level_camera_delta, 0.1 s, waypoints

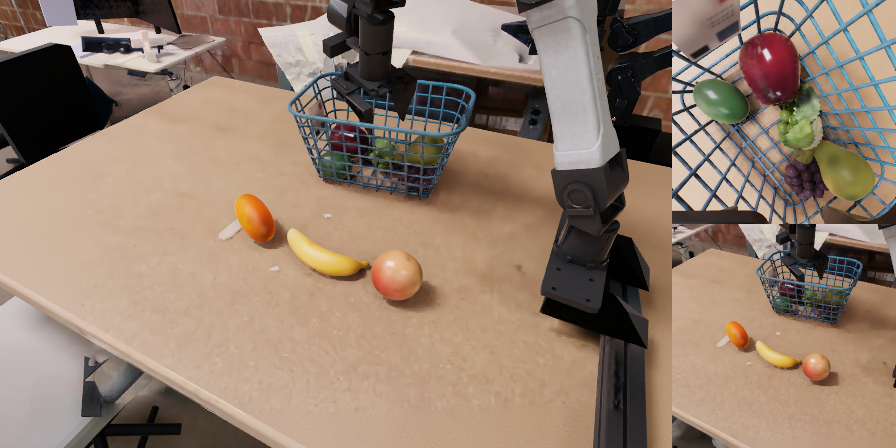R 91 366 756, 2 96 28, 82 -17 55, 74. Camera 515, -1 63 78, 100 2 0

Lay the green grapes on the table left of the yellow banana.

R506513519512500503499
